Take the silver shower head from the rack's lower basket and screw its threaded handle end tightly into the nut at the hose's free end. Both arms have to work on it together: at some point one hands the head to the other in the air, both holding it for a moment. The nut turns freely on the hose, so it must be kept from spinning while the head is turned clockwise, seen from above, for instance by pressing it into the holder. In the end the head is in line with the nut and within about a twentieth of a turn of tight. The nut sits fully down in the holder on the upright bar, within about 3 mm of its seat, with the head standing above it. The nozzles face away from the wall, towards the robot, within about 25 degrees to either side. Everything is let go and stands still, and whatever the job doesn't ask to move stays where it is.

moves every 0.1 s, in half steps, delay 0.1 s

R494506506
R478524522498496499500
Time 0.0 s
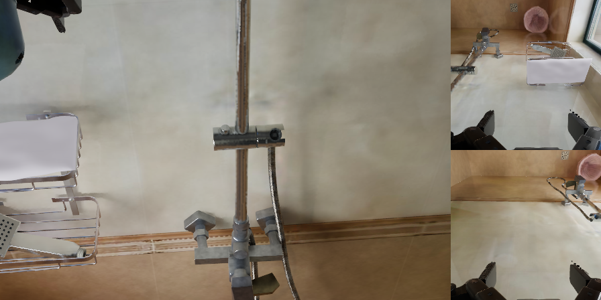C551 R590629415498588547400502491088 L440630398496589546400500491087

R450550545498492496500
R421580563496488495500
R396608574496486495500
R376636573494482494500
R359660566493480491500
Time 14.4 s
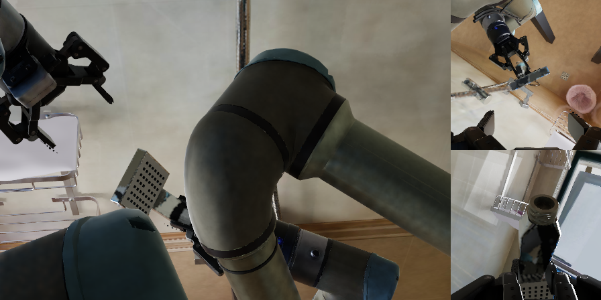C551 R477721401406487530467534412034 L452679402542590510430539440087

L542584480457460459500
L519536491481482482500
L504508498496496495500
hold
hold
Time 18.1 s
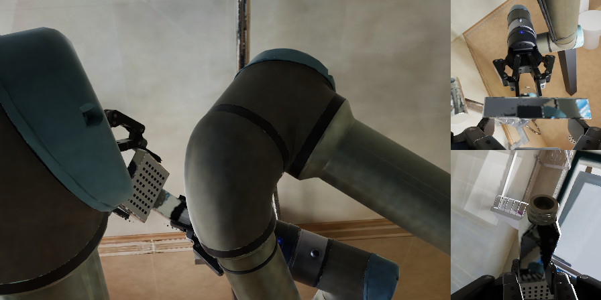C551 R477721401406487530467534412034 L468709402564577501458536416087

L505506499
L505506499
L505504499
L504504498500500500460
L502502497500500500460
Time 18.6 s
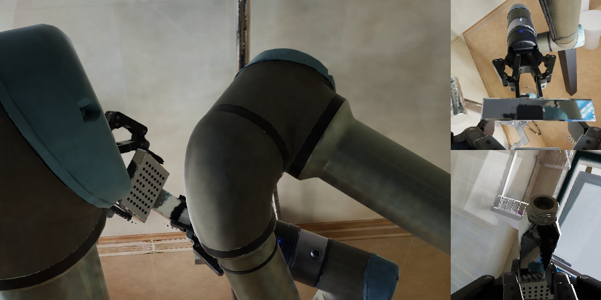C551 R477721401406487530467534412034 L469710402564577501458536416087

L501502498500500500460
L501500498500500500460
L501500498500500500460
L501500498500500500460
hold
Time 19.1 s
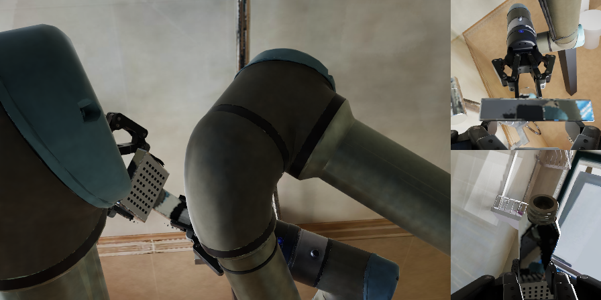C551 R477721401406487530467534412034 L469710402564577501458536416082

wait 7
R498500499500500500540
R500500500500500500540
R500500500500500500540
R499500502500500500532
R501500503500500500520
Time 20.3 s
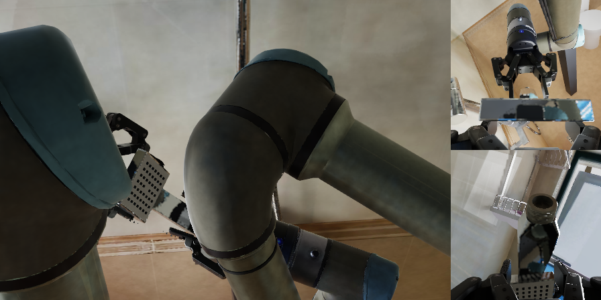C551 R477721400406487530467534412061 L469711401564577501458536416082

R501500503500500500507
hold
hold
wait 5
R509490493
R518480485
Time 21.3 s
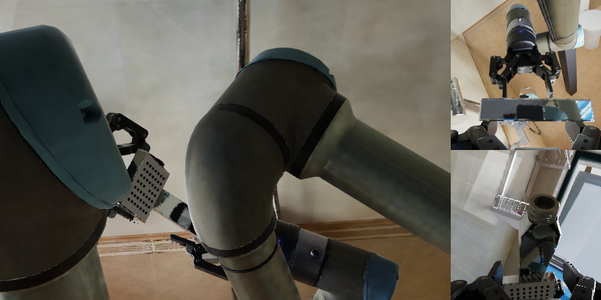C551 R477721401405487530467534412075 L469711401564577501458536416082

R541456473498502499500
R557440466498502496500
R575430491490504489500
R584432519483508485500
R592436545477510480500
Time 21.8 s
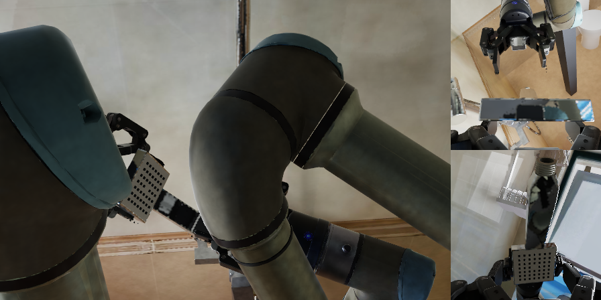C551 R489710397406492533467532411075 L469711401564577501458536416082

R592438545477510480500
R593436547475510479500
R594436546477512480500
R594436546475512479500
R595436547478510478500
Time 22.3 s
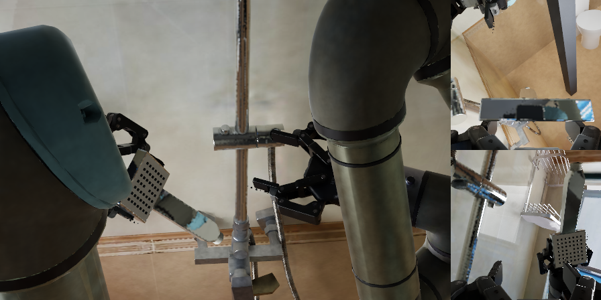C551 R510695408410514540463521409075 L469711401564577501458536416082

R593434547477510480500
R593434547478510478500
R594434546477512480500
R594434546478510478500
R594434546477510480500
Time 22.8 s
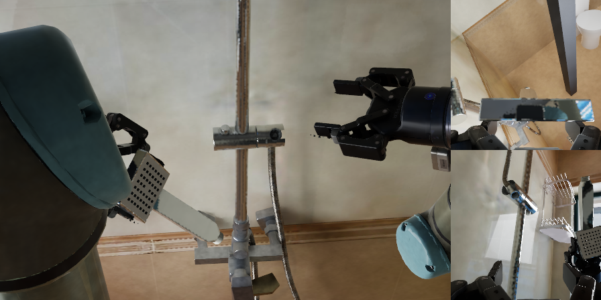C551 R531681419418537543458511410075 L469711401564577501458536416082

R593434547477510480500
R593434547477512480500
R593436547478510478500
R575446537482508483500
R561460531485506486500
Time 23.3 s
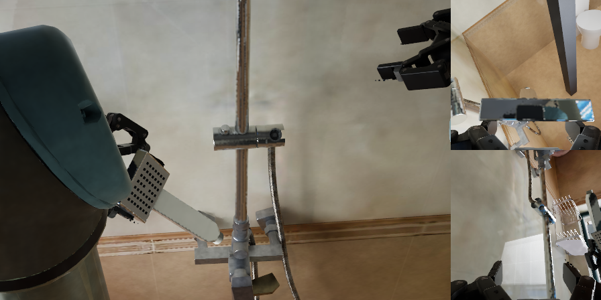C551 R552666430429558541451502413075 L469711401564577501458536416082

R530482515492504493500
R514492508
hold
hold
L509496501500496500490
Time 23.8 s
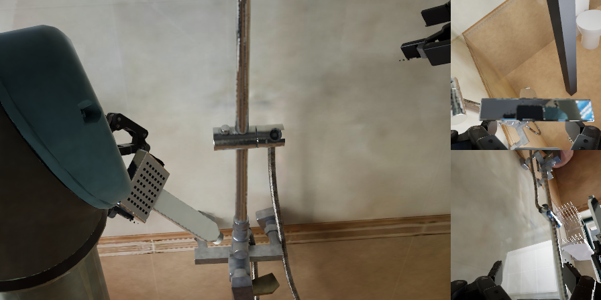C551 R558663433433563539449500414075 L469711401564577501458536416082

L515492502502490501490
L532480500502476504490
L543472502505466507490
L556466500505458507490
L556466503507456509490
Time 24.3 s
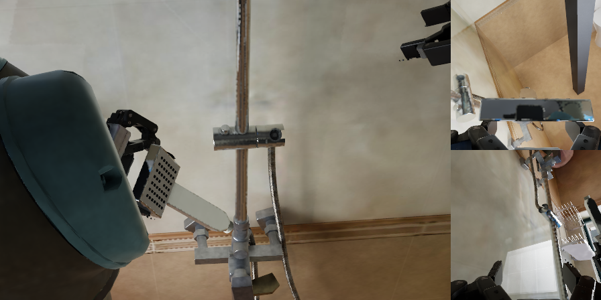C551 R558663433433563539449500414075 L475707402560579512471536412082

L559464502505456507490
L559464502507456509490
L557464501505456507490
L557464501507456509490
L556464503505456507490
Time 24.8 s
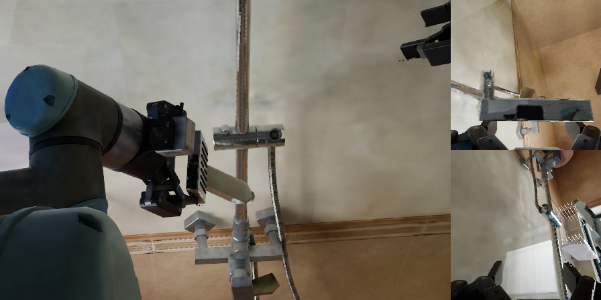C551 R558663433433563539449500414075 L488699402547581535500540408082

L557464501507456509490
L556464503507454509490
L556462503507454509490
L555464505507456509490
L556462503507456509490
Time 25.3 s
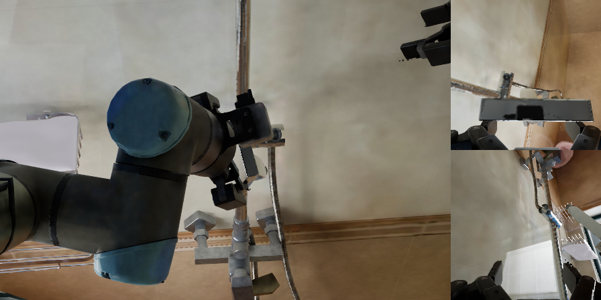C551 R558663433433563539449500414075 L501691402525582552529545415082

L558464504507456509490
L557462501505456507490
L552466503505460507490
L546470501505464507490
L531480502504474505490
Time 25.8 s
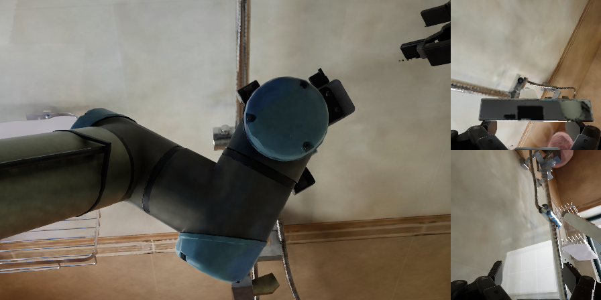C551 R558663433433563539449500414075 L513683403501580560551551431082

L522486502503482502490
L509494501502492501490
L506498501
hold
hold
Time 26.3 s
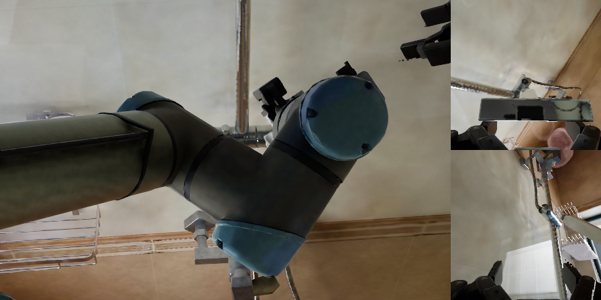C551 R558663433433563539449500414075 L517681403493579561557553438082

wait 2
L504510521
L514532555
L517542570
L510530546
L501510514
hold
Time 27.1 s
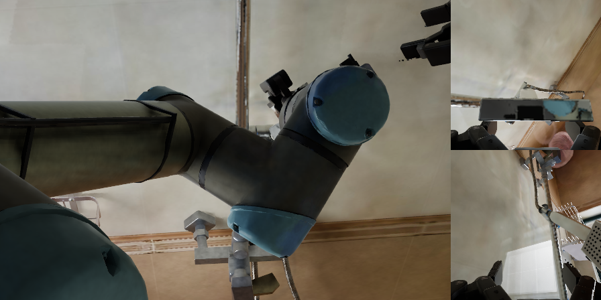C551 R558663433433563539449500414075 L519686412493579561557553438082

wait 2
L499502502
L498504503
L500504504
L500506504
L500506504
L500506504
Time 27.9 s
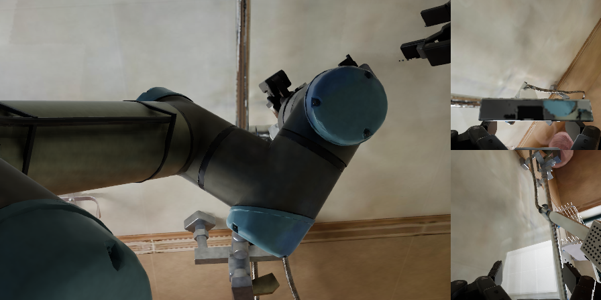C551 R558663433433563539449500414075 L519687412493579561557553438082

L500506504
L500508504
L500508504
L500508504
L500506504498512511490
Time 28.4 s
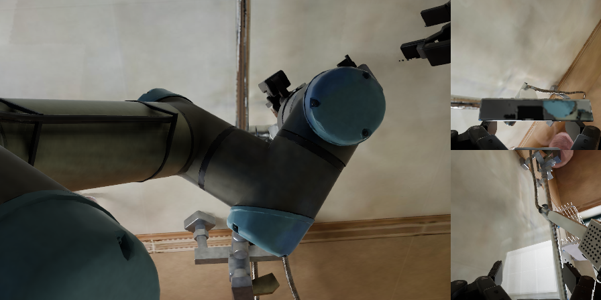C551 R558663433433563539449500414075 L519688414493579561557553438082

L498506503498526520490
L500504504497536528490
L500504504497536528490
L500504504497536528490
L500502504497536528490
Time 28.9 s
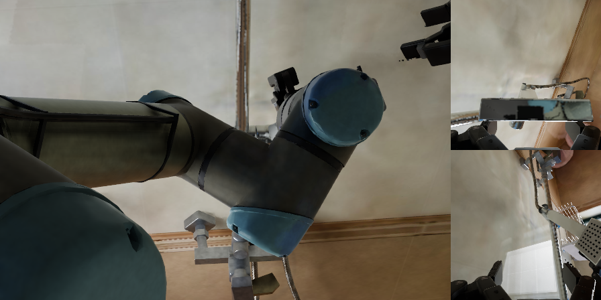C551 R558663433433563539449500414075 L519689414493579561533560427082

L500502504497536528490
L500502504497534528490
L500502504497534528490
L500502504497536528490
L498502503497536528490
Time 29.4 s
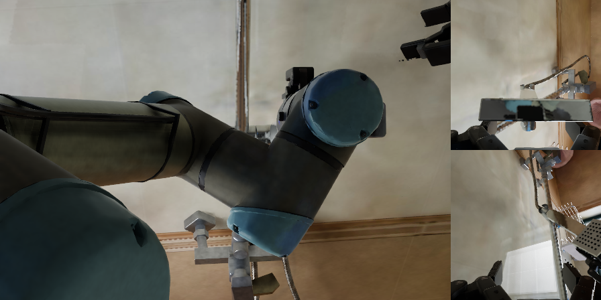C551 R558663433433563539449500414075 L519690415493579561498561421082

L500502504497536528490
L501500503498534527490
L501500503497536528490
L501500503497536528490
L501500503497536528490
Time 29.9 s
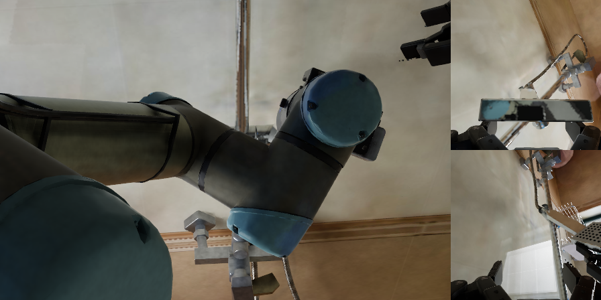C551 R558663433433563539449500414075 L519690415493579561463555425082

L501500503498536527490
L501500503497536528490
L501500503497536528490
L501500503495534527490
L501500503495534527490
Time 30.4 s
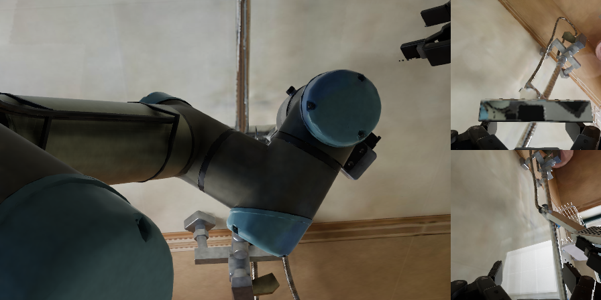C551 R558663433433563539449500414075 L519690415493579562432541439082

L501500503495536527490
L499500502497536528490
L500502500497536528490
L500502500497536528490
L500502500497536528490
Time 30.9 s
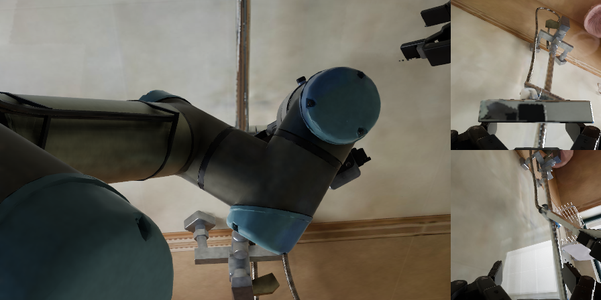C551 R558663433433563539449500414075 L519690416493579561411523461082

L500502500497536528490
L500502500497534528490
L500502500497536528490
L500502500497536528490
L500502500496524519490
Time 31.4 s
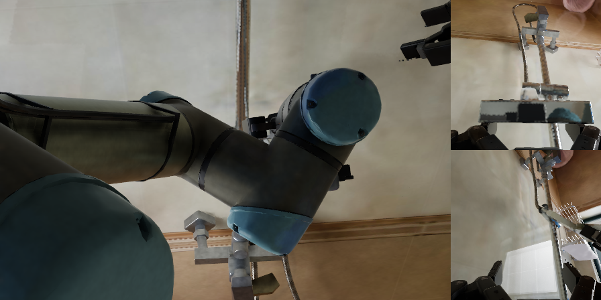C551 R558663433433563539449500414075 L519690416493578562401501488082

L500502500498508508490
hold
hold
hold
L499502502499512509490
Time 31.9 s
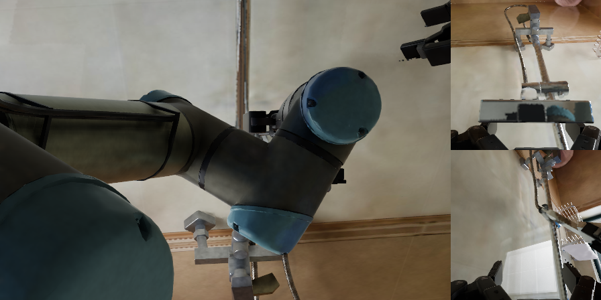C551 R558663433433563539449500414075 L519690416493579561400495494082

L499502502499522518490
L499502502497530524490
L500500500500500500490
L500500500500500500490
L501498498
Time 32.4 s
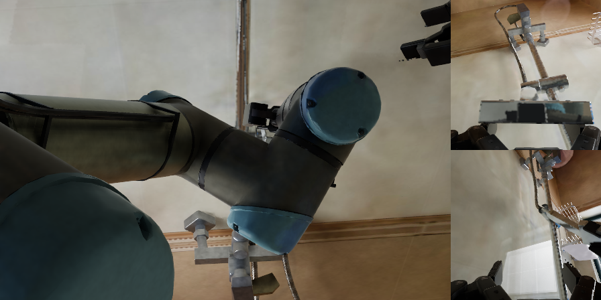C551 R558663433433563539449500414075 L519690416493578562401486507082

L501498498499508506490
hold
hold
hold
hold
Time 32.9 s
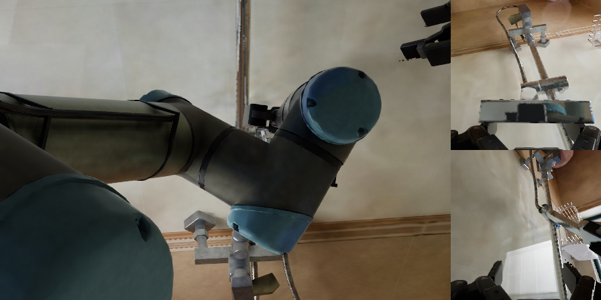C551 R558663433433563539449500414075 L519690416493579562401487505082

L500498500502488489490
L500498500502474480490
L500498500503478483490
L500500500502490492490
hold
hold
